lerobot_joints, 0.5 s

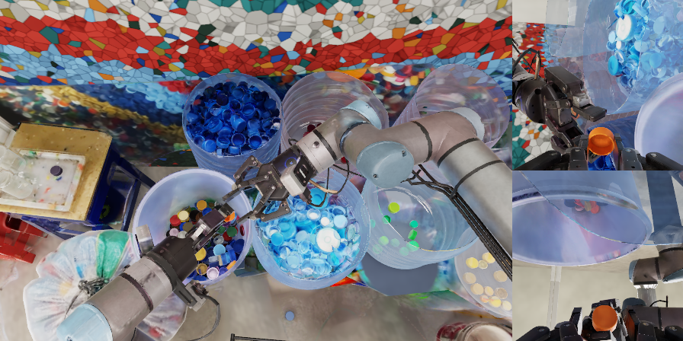R joints 95 -74 88 -70 -23 -126, 488 39 358, -30 90 -31, -95 -31 0, 49. L joints 47 -95 129 -187 -98 -76, 481 65 362, 55 -71 -44, -14 44 -89, 29. Camera 299 41 1005, 37 -9 -92, -23 -97 0
{"right_j1.pos": 94.8, "right_j2.pos": -73.6, "right_j3.pos": 87.9, "right_j4.pos": -69.8, "right_j5.pos": -22.9, "right_j6.pos": -125.9, "right_grip.pos": 56, "left_j1.pos": 46.9, "left_j2.pos": -95.2, "left_j3.pos": 128.9, "left_j4.pos": -187.4, "left_j5.pos": -98.4, "left_j6.pos": -76.1, "left_grip.pos": 33}

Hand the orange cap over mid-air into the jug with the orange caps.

{"right_j1.pos": 95.8, "right_j2.pos": -73.5, "right_j3.pos": 89.1, "right_j4.pos": -73.0, "right_j5.pos": -22.2, "right_j6.pos": -124.0, "right_grip.pos": 11, "left_j1.pos": 46.9, "left_j2.pos": -95.2, "left_j3.pos": 128.9, "left_j4.pos": -187.4, "left_j5.pos": -98.4, "left_j6.pos": -76.1, "left_grip.pos": 0}
